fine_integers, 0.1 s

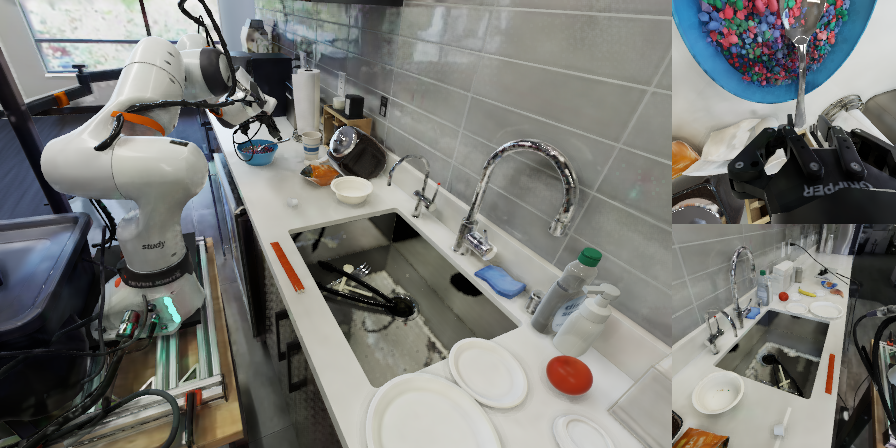R 429 772 281, 50 30 -81, 2 94 35, 41. Camera 132 -616 787, 32 76 -57, 93 -36 5
42868,77244,28065,1524,25789,4636,4052

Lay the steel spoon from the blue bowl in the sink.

44240,77931,26081,1187,25848,4719,3990
